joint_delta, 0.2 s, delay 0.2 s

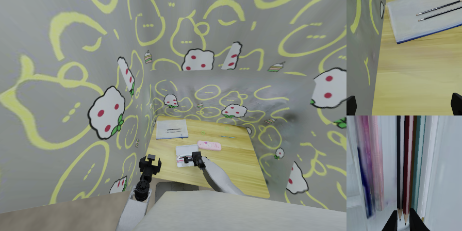R joints 17 -23 29 102 72 -27 54, 348 -136 29, 35 2 -94, 93 8 35, 11. L joints -47 11 -6 -126 -4 26 -3, 309 194 193, 80 -6 -59, -18 -97 -15, 89. Torso joints -135. Base. Camera 160 62 910, 58 -2 -82, -2 -100 1

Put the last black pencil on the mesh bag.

R498505501485500503491499 L500500500500500500500499
